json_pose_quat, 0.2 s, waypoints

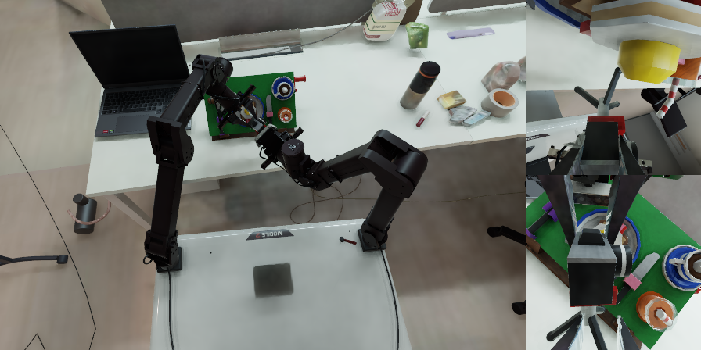R 344 -38 112, 90 33 -29, 44 -76 48, 26. L 390 19 130, -27 -63 -73, 58 -71 39, 26. Camera -198 31 886, 46 -3 -89, -10 -100 -2
{"right": {"position": [0.344, -0.038, 0.112], "rotation": [0.052, 0.725, 0.344, 0.594], "gripper": 0.026}, "left": {"position": [0.390, 0.019, 0.130], "rotation": [0.284, 0.896, 0.253, -0.228], "gripper": 0.026}}

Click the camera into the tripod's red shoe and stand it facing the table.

{"right": {"position": [0.333, -0.041, 0.111], "rotation": [0.047, 0.732, 0.346, 0.586]}, "left": {"position": [0.374, 0.019, 0.147], "rotation": [0.277, 0.890, 0.291, -0.216], "gripper": 0.000}}
